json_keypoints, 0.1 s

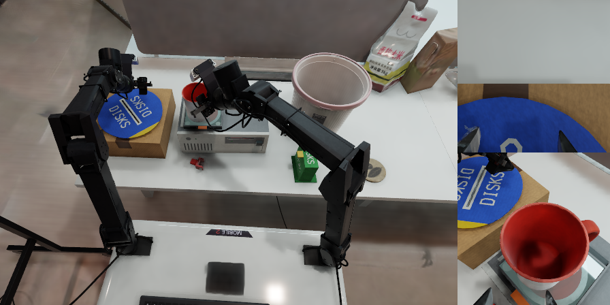R 371 96 284, 54 61 -58, 73 -69 -4, 31. L 530 372 151, 62 -3 -78, -1 -100 3, 57. Camera -186 -9 864, 54 3 -84, 6 -100 1
{"right": {"points": [305.5, 23.3, 353.8, 352.4, 113.5, 285.2, 389.3, 78.6, 283.3]}, "left": {"points": [455.1, 376.2, 244.5, 529.4, 334.1, 151.9, 530.4, 410.8, 149.6]}}

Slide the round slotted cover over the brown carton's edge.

{"right": {"points": [324.6, 61.7, 351.7, 363.6, 149.7, 275.7, 402.5, 117.6, 275.3]}, "left": {"points": [494.1, 384.0, 248.0, 560.6, 346.0, 148.0, 559.8, 422.3, 147.6]}}
